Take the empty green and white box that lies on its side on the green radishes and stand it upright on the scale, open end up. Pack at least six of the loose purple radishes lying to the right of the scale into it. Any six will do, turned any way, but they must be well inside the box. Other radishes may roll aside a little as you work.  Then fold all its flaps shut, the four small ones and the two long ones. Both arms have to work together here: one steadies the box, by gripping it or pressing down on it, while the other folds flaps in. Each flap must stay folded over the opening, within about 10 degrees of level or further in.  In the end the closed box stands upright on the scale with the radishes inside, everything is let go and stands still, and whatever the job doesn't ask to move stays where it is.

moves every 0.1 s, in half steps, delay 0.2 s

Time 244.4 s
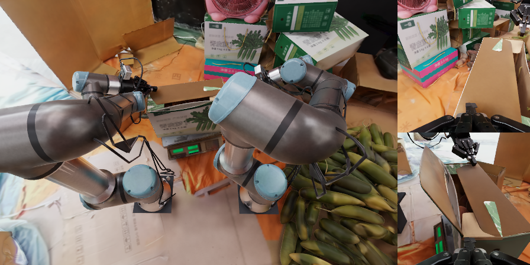C562 R532690394419559503505501600000 L447690407573559536544501410000

R501506456
R500506462
R498508460
R498508460
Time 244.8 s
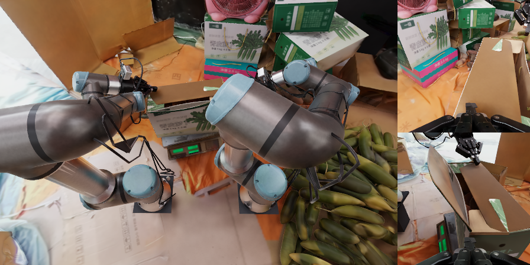C562 R534690389419559504505500600000 L447691407573559536544501410000

R497508456
R495508454
R496508460
R486506469
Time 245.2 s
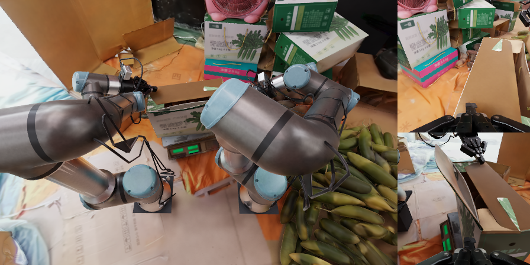C562 R533691385419559504505500600000 L447691407573559536544501410000

R475504477
R465502482
R459500484
R459498488
